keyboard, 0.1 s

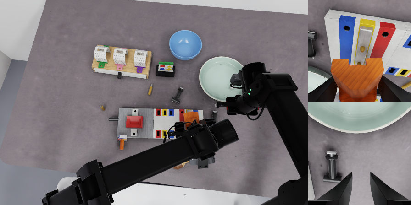R 288 691 190, -1 100 1, 100 1 -2, 24. L 134 679 144, 6 88 47, -99 12 -9, 50. Camera 763, 0 95 31, 100 0 0

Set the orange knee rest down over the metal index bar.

R> x1 L> d1 f3 w1 i1 e2 j2 x43
